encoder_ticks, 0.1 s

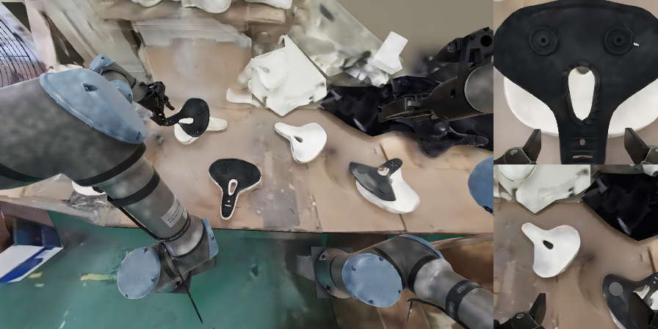R joints -71 -53 -113 -78 82 16, 370 -356 417, 45 1 -89, 2 -100 0, 88. L joints -60 -113 -96 -66 67 118, 624 393 124, 12 -38 -92, -99 -7 -10, 88. Camera 51 21 759, 46 1 -89, 3 -100 0
1241,1440,765,1158,2983,2231,88,1371,763,951,1296,2809,3391,88

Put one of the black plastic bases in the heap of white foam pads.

1241,1440,765,1158,2983,2231,88,1364,752,938,1320,2808,3385,88
